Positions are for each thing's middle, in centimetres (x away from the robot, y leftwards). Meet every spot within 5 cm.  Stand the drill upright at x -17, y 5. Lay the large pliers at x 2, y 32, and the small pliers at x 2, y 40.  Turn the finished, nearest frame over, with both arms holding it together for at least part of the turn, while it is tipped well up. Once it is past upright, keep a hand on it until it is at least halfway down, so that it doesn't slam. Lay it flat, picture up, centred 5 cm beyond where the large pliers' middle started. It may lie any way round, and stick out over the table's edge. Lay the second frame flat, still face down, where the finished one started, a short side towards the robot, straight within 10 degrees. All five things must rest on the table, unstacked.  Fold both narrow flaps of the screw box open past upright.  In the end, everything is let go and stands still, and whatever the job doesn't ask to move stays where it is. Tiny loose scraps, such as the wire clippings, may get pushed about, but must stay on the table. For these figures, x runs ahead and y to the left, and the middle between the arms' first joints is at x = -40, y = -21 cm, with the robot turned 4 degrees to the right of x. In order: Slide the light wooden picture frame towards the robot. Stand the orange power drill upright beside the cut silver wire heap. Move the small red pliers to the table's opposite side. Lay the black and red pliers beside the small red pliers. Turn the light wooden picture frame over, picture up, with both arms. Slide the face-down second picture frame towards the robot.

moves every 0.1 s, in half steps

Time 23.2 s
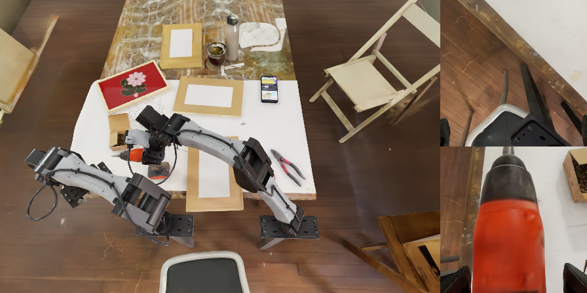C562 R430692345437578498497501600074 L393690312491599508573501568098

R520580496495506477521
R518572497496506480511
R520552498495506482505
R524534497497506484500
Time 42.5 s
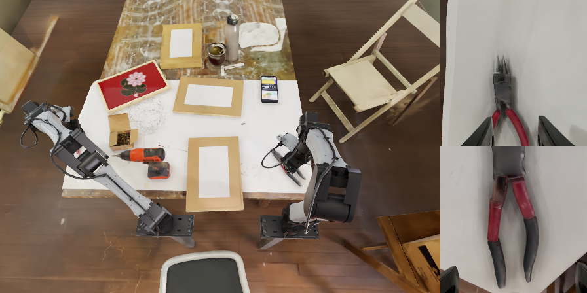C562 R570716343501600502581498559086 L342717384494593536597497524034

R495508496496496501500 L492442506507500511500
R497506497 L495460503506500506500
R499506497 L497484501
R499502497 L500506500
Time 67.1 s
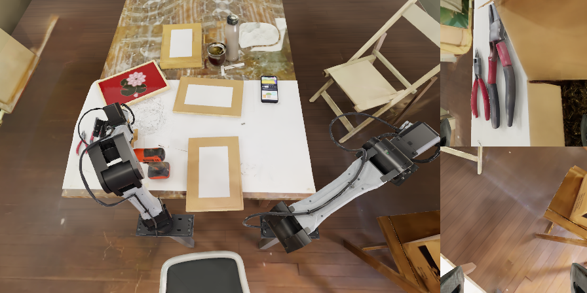C562 R614658319555577531561488422078 L379712380434567533573568508097

L492528487490496497500
L485528481490492497500
L478522476492486498500
L470516469494480498500
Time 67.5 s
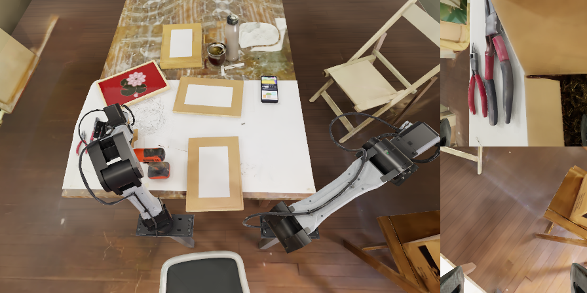C562 R614658319555577531561488422078 L378714379434568531573568508097

L465510470497478497500
L464502476499478496500
L464482489501486490500
L464468495502490486500
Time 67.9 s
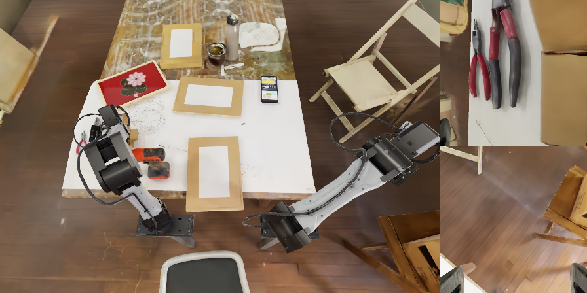C562 R614658319555577531561488422078 L374714373434572521575565512097

L462466507507500477500
L460468515513506471500
L454480519516510461500
L455496522514514454500
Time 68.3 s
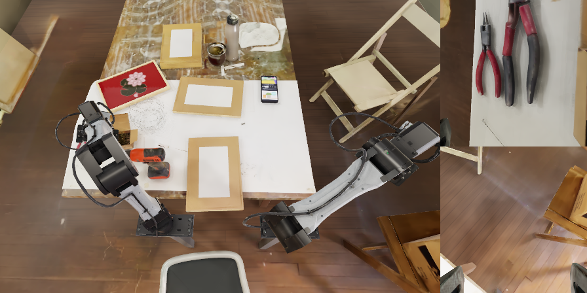C562 R614658319555577531561488422078 L367710371445581522584553516097

L454512521515514452500
L454520519515514452500
L467510519516512457500
L478498522516510461500
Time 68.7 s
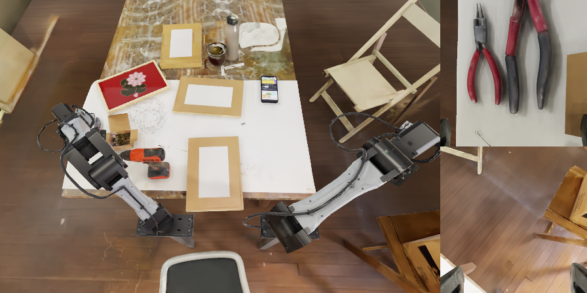C562 R614658319555577531561488422078 L359713370466590525594531517097

L490474524518510464500
L494458525516508461500
L515440526517506467500
L532430531517506474500
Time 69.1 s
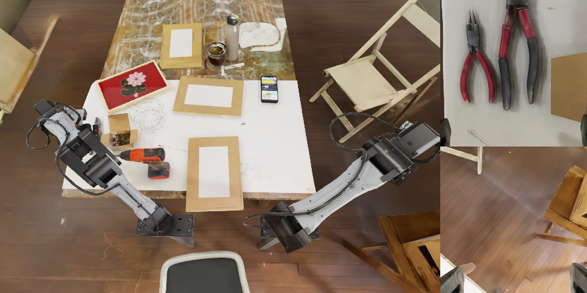C562 R614658319555577531561488422078 L360706371483594528598513516097

L557420533515506478500
L567408534514502481500
L561416534514502488500
L545420531517500493500
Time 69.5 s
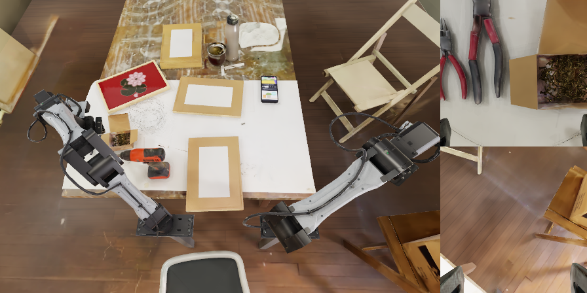C562 R614658319555577531561488422078 L369698374493595529599503515097

L522438522516498497500
L510454514513498498500
L509466511509500499500
L507468511509502499500
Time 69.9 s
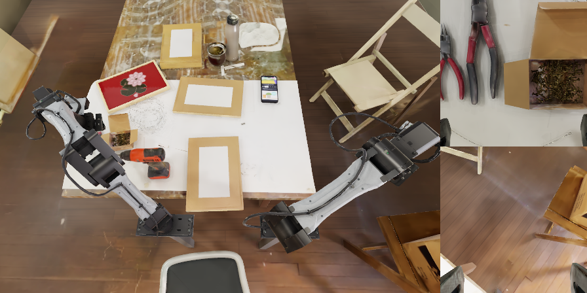C562 R614658319555577531561488422078 L370695374493595531599502516097

L507468513511502499500
L507470513511502499500
L506476508508502501500
L505480506
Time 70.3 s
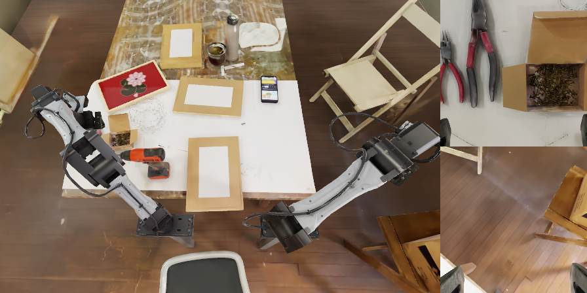C562 R614658319555577531561488422078 L370692375494594534599501516097

L503486503
L501494503
hold
hold
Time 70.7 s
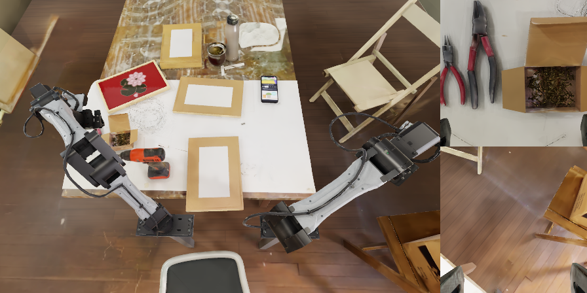C562 R614658319555577531561488422078 L371691376494593535599501515097

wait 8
L494488505
L491474510
L485448520503498503500
L483444526503498503500
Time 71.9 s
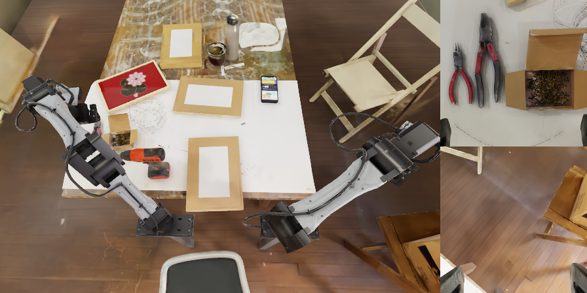C562 R614658319555577531561488422078 L370681377492592537599503515097

L514424528503496503495
L542404528503492503495
L595414519502486501494
L627434511502480501500
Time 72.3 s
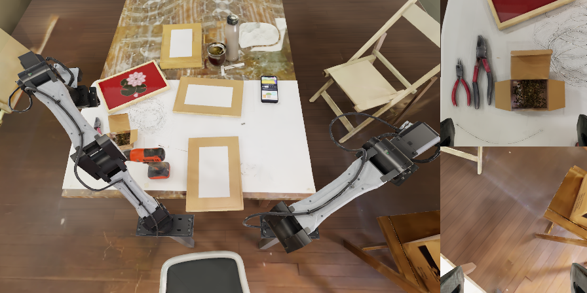C562 R614658319555577531561488422078 L382663382490591541599504516090

L657474487495480494500
L670490468495480494500
L668508465497488497494
L665522470497496497494
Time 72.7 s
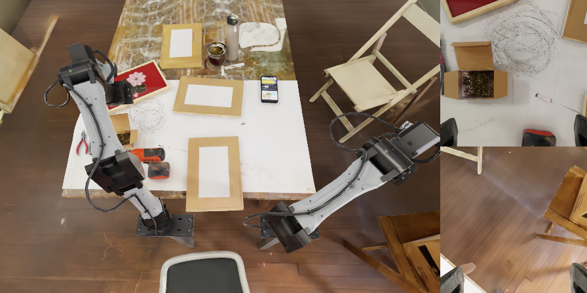C562 R614658319555577531561488422078 L410659380492591542599502516087

L664532472494508498495
L664534472494518500500
L664532466495528503500
L662528459497534503500
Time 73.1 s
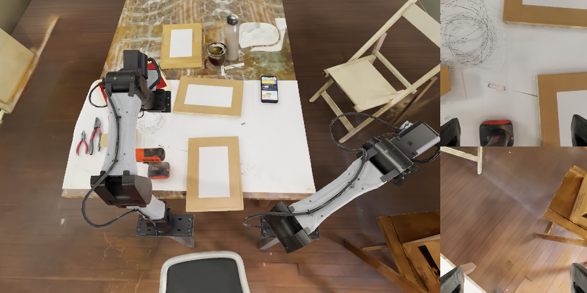C562 R614658319555577531561488422078 L443661375500591541600500499082

L656532444496538507494
L651538434493540508494
L636552415493540517495
L625564403493540523500
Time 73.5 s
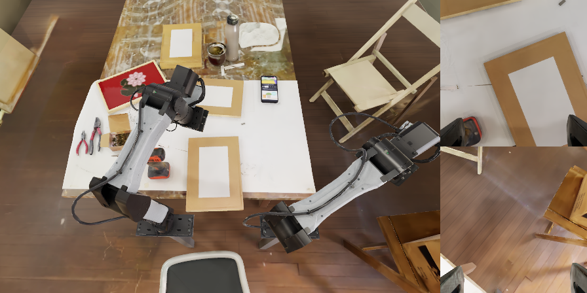C562 R614658319555577531561488422078 L474664363511592538595501469076

L601578385497540535495
L580586379504538541500
L547594377516536549500
L525594382528536551500
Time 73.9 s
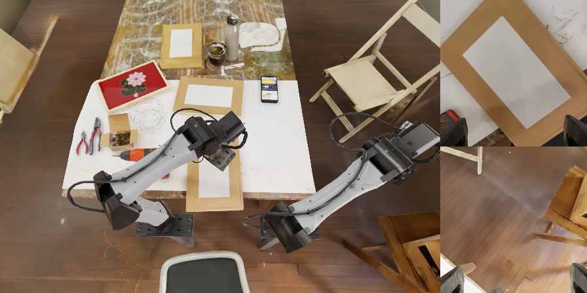C562 R614658319555577531561488422078 L493677338505595532578516439072

L497592396543538551500
L484586411556540547500
L481586427569544541500
L488588438577546535500
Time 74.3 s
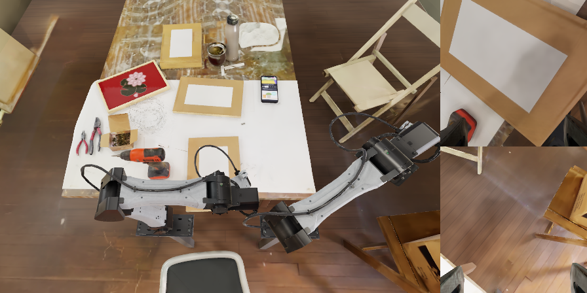C562 R614658319555577531561488422078 L494694313495584554541551424072

L496594446583548528500
L503604451586550525500
L498606460585548516500
L494604467581546511500
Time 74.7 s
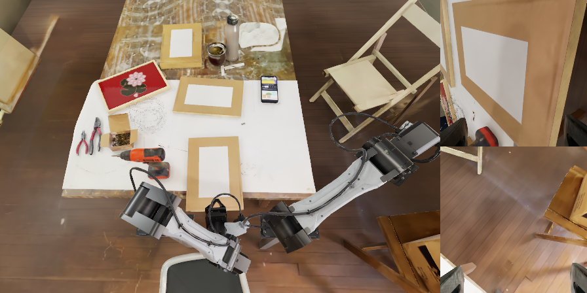C562 R614658319555577531561488422078 L494714300503556583504583444072

L488590486568538503500
L484580497559532500500
L482556509544522495500
L483542514533518496500
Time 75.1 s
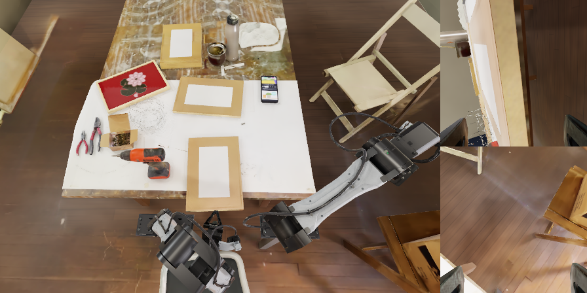C562 R614658319555577531561488422078 L492727296516531594492595470072

L491520516519510493500
L493506517512508495500
L495500515508506496500
L495498515509506499500
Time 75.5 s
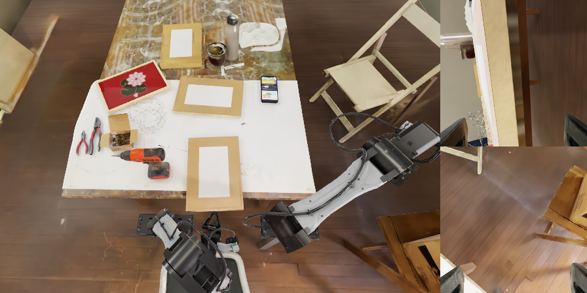C562 R614658319555577531561488422078 L491729296518528594495596473072

L495498515508506501500
L493498515508506501500
L494500513508504502500
L497500510506502502500
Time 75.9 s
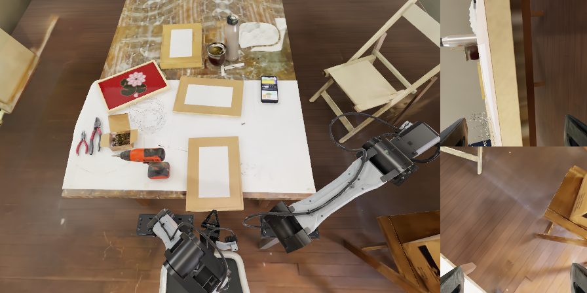C562 R614658319555577531561488422078 L491729298520525595494597476072

hold
hold
hold
hold
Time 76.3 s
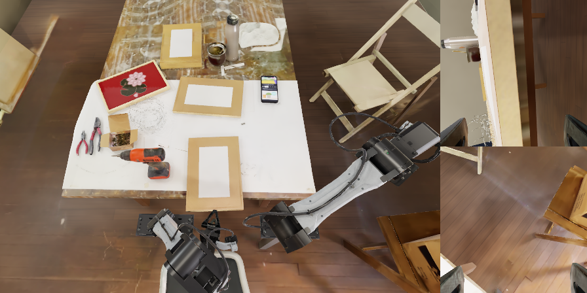C562 R614658319555577531561488422078 L491729298521524595494597476072

hold
L500502506504500499500
L501502511507500498500
L506500527516500497500
L510498541525500493500
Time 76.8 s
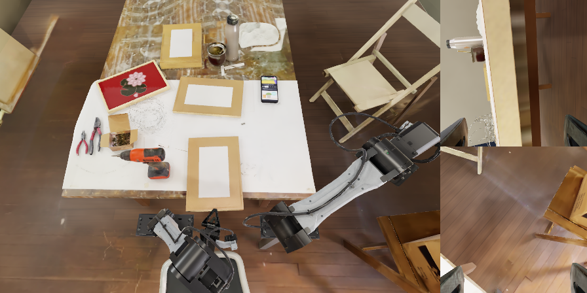C562 R614658319555577531561488422078 L491729301521519596494598482072

L513496550530500491500
L518496550531502487500
L525498533520504483500
L525502520512506481500
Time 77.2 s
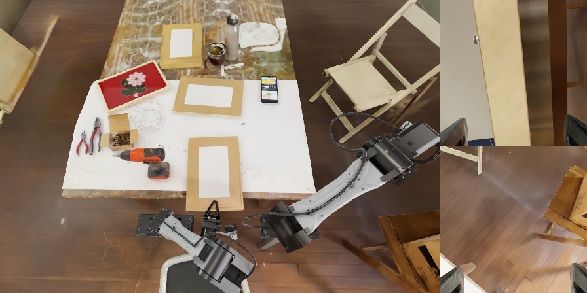C562 R614658319555577531561488422078 L491729309520501598492600501072

L521500507504506482500
L514500502500502485500
L509498499499500491460
L504500499499498496460
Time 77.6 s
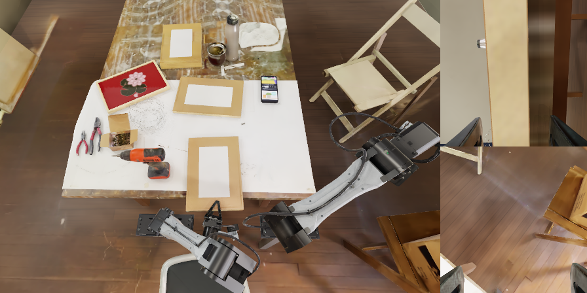C562 R614658319555577531561488422078 L494729309523499597499600502041

L503500499499498497460
L502500501500496500468
L500500500500496500481
L499500502500496500483
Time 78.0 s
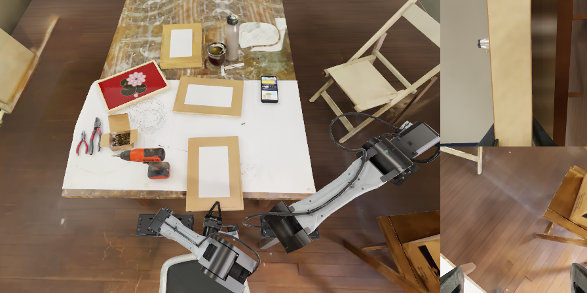C562 R614658319555577531561488422078 L494729310523498597499600502019

L497500501500498500483
L497500501500498500483
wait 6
L499494502498500506490
L501486503497500510490
R491498514500496500500 L508472502494500519490
R483498528501492503500 L509458505493502527490
R461496557500486506500 L508448509494504540490
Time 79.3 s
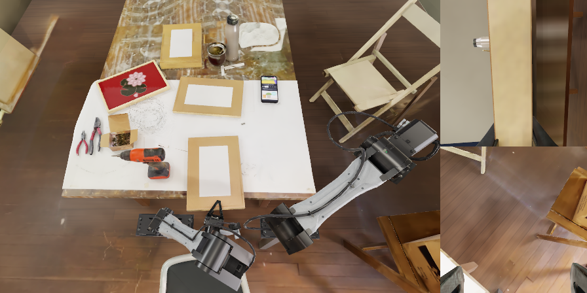C562 R613658320554578533563489423078 L495726310521503598498600498019

R444494577501482511500 L507444511495508549490
R426492594500478513500 L507444511496510558490
R412492598498480512500 L509446511501512563490
R397492593496480511500 L509452511504514568490
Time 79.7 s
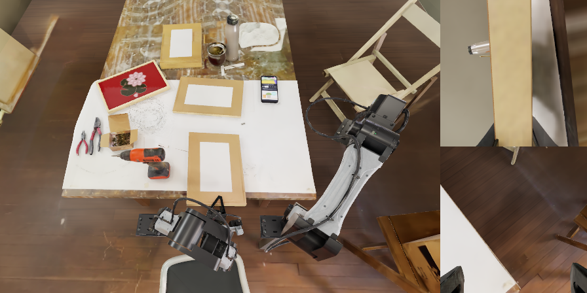C562 R597657338539582542579493439078 L496717312521514597479597491019

R393490586498484508500 L507456513507516571490
R387492573498486506500 L507458513506516573490
R381492565499486504500 L507458513508516576490
R375494551499486502500 L507460513507518578490
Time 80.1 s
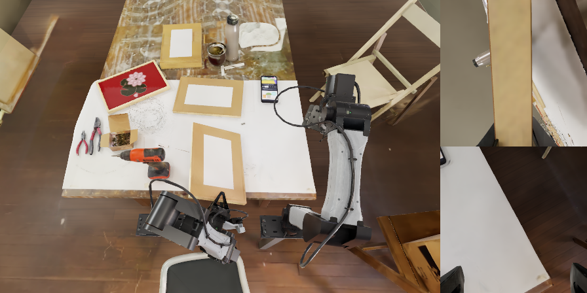C562 R575656351527585545589495455078 L498711314521521596453588491019

R371494543500486500500 L504460514507518578490
R369496530501486498500 L503462516506518580490
R367498523503488497500 L503466516508518582490
R364500512503488497500 L505472516508518582490
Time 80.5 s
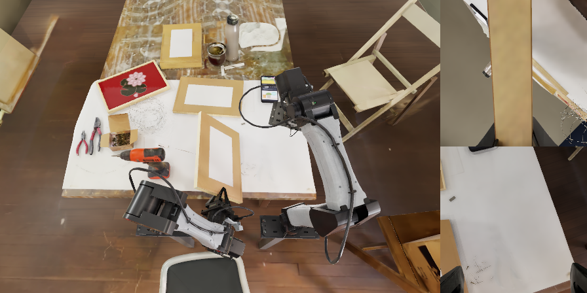C562 R550657355519586547596495471078 L499707316518526595425566496019

R365502503506488495500 L508474515509516578490
R364506493508488494500 L510478514508516576490
R364510484508488494500 L510482516506516573490
R367516475508490494500 L506484514506514569490
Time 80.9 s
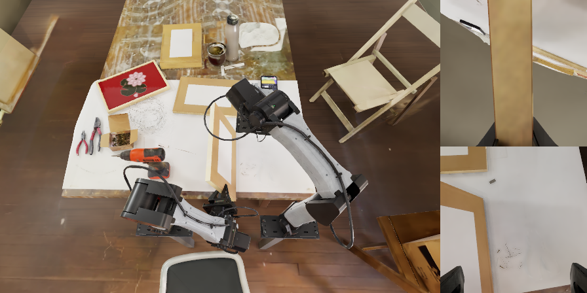C562 R524659352513586550599494486078 L500705319514529595406535503019

R369522471510490495500 L507488513505514563490
R383532473510494495500 L508490509504510547490
R396540478510498495500 L504492508503508539490
R425536491510502495500 L505494506503506524490
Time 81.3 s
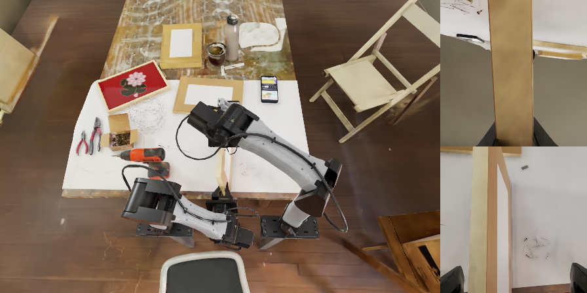C562 R505665346511585551599491494078 L500704320511530595401513507019

R448532500508504496500 L501494503502504515490
R475518505508506496500 L502494501501502509490
R488508505508504496500 L502494501
R494504505508502496500 L502494501
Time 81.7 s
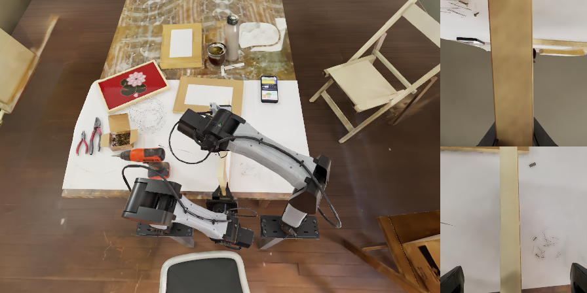C562 R500668346512584552599491492078 L500704321510530595401509508019

R494504505506500495500 L502494501
R494504505506500495500 L502494501
R494506505506500495500 L502496501
R497506503
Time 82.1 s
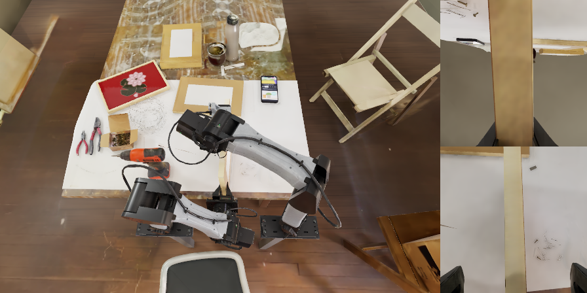C562 R500667346512583554599491492078 L500704321510531595401507508019

R499508502
R502508501
R500506500
R500504500
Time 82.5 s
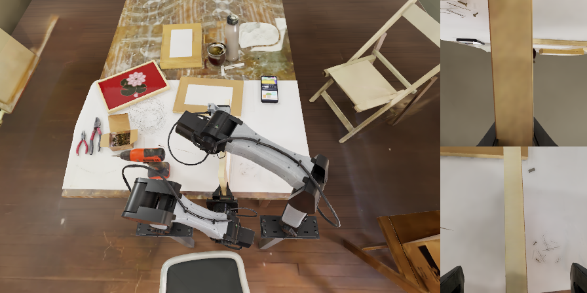C562 R500668346513583555599490492079 L500704321510531595401507508019

hold
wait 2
R501508504
R501514509
R507530519
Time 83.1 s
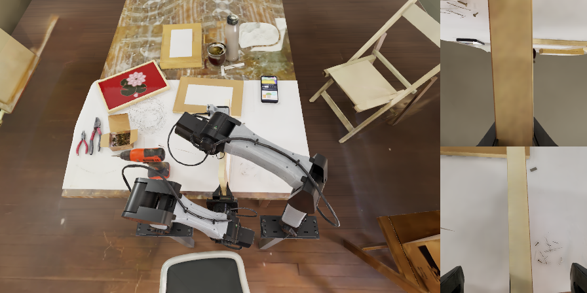C562 R499671347513582555599490492079 L500704321510531595401507508019

R511538526
R519544533
R521540534
R519528525
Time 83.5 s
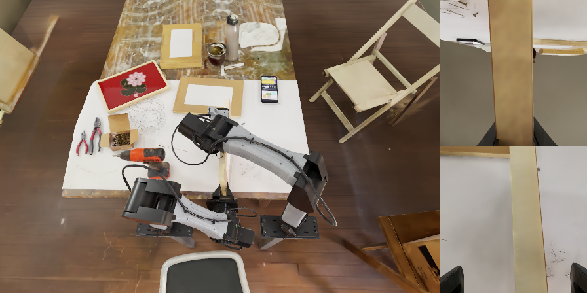C562 R499680353514582555599489490079 L500704321510531595401507508019

R516516516
R512502508
R510494503
R508490502499498504460
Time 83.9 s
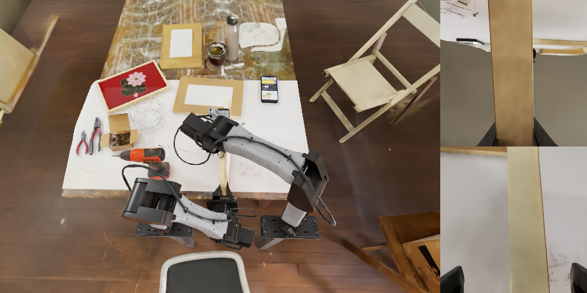C562 R500682354515582555599487492068 L500704321510531595401507508019

R508488502498498506460
R506488500499500504460
R504488499499500504461
R501494498499500502473
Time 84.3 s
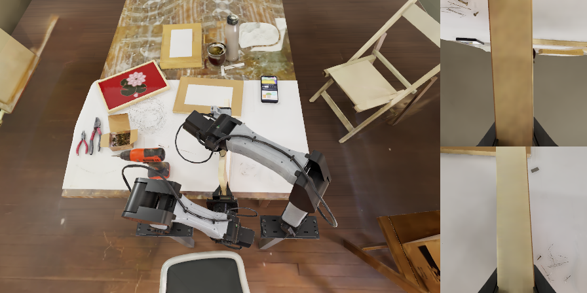C562 R501682354514583554599489492019 L500704321510531595401508508019

R498494499499498502482
R498494499499498502482
R498496499499498502482
R498496499
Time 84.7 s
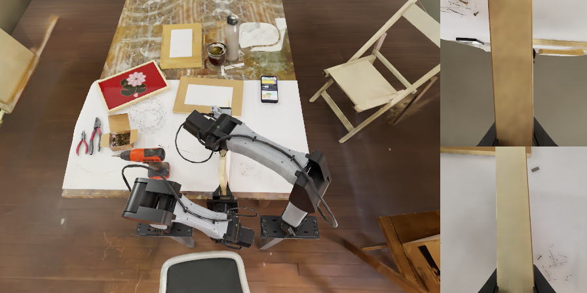C562 R501682354514583554599489491019 L501704321510531595401508508019

R498496499
R498496499
R498496499
R498496499
R498496499
R506496500501500504490 L502500501501502504490
R512496502501500509490 L503500503501502511490
R529496503504500520490 L509500505503504524490
R541500504504502528490 L515500507502504532490
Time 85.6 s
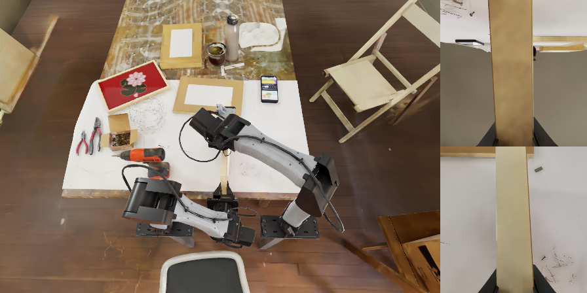C562 R504681355506584555600499491019 L501704322509530595400500509019

R553504504504502535490 L521502507503504539490
R555508505503500537490 L523504507502502540490
R553514504501500536490 L522508509503502539490
R551518506502500534490 L520510509501502536490
